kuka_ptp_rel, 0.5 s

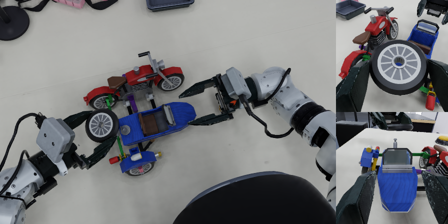R joints -41 -42 47 36 55 -28 74, 279 -47 94, -1 100 -7, 100 2 7, 51. L joints -17 74 -29 -7 -59 -5 -39, 283 123 112, 45 -84 -30, -88 -48 4, 64. Camera 76 54 684, 33 -10 -94, -28 -96 0

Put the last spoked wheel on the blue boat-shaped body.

R: GRIP(51.6)
L: PTP_REL {A1 -5.20, A2 -4.65, A3 -2.36, A4 4.61, A5 3.67, A6 -1.20, A7 -8.01}
L: GRIP(51.3)
